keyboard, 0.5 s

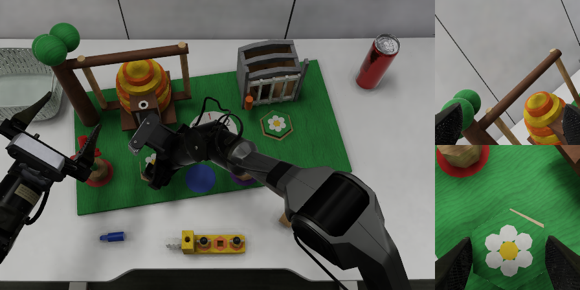R -131 833 337, -53 84 16, 38 6 92, 59. L -232 598 320, 37 10 92, 77 53 -36, 80. Camera 889, 0 91 41, 100 0 0

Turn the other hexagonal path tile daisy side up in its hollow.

R> d1 f1 w1 x41 L> a1 r1
